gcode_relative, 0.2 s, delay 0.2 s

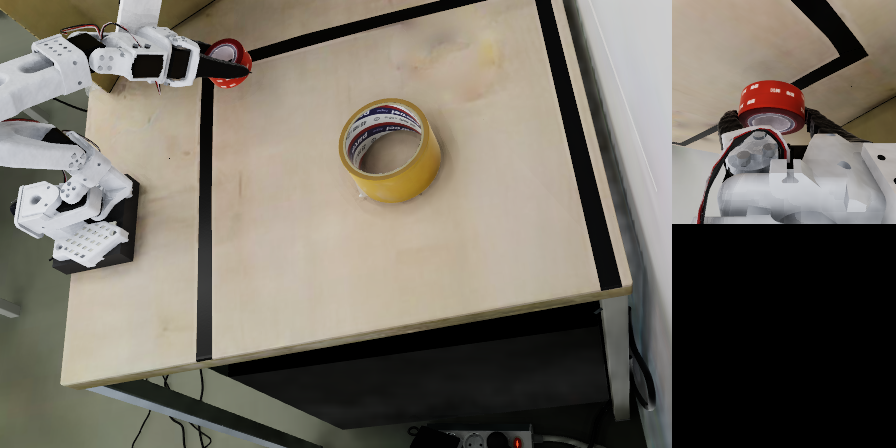R 155 147 63, 42 44 -79, -71 70 0, 51. Camera 479 -377 637, -29 43 -85, 94 -4 -34

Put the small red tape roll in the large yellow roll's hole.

G91 G1 X20.3 Y-16.0 Z7.6 A1.0 B-1.2 C-6.1 S37.7
